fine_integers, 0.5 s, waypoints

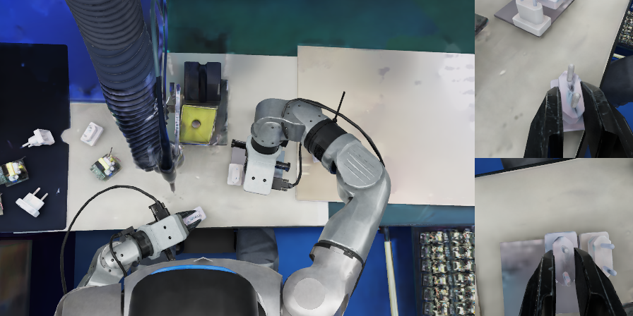R 189 -99 42, -50 9 -86, 21 98 -1, 13. L 110 19 32, 37 -78 -51, -90 -43 0, 13. Camera 142 -4 857, 10 -8 -99, -1 -100 8
18932,-9889,4238,-2745,-25998,-566,1267,10974,1894,3189,19899,-12477,11290,1264

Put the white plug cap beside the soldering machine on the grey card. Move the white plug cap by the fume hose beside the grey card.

19195,-9924,3900,-2853,-26058,-644,0,10889,1812,3056,19883,-12475,11267,0
